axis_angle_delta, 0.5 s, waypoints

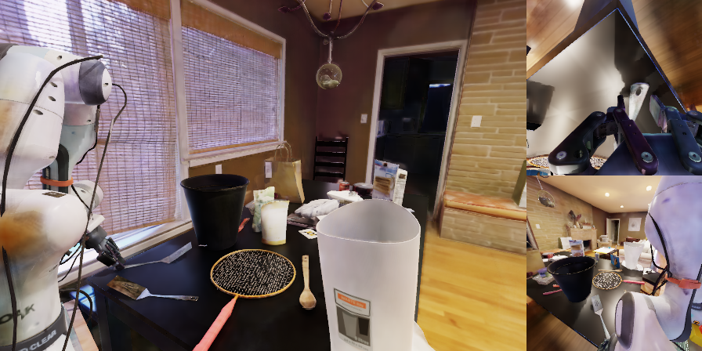R 264 365 16, 47 -22 -86, 41 91 0, 37. Camera 8 -600 539, 70 68 -22, 70 -71 1

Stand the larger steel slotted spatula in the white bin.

position: -0.1 0.2 -0.1; rotation: 0.93 -0.10 -0.36 0.4; gripper: 3.8
